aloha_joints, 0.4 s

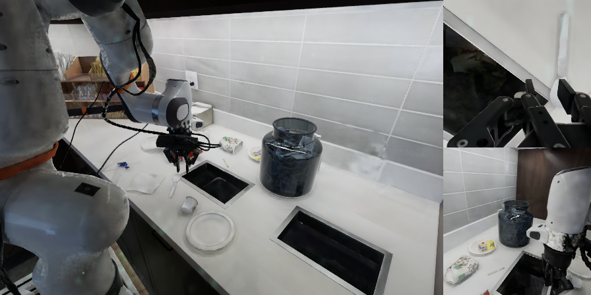R joints 34 8 -2 -140 5 148 -14, 404 261 79, -4 3 -100, -66 75 5, 33. Camera 25 -359 570, 60 63 -49, 72 -70 -1
[0.589, 0.139, -0.029, -2.444, 0.084, 2.575, -0.246, 0.37]

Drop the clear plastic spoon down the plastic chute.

[0.664, 0.163, -0.008, -2.534, -0.001, 2.708, -0.123, 0.37]
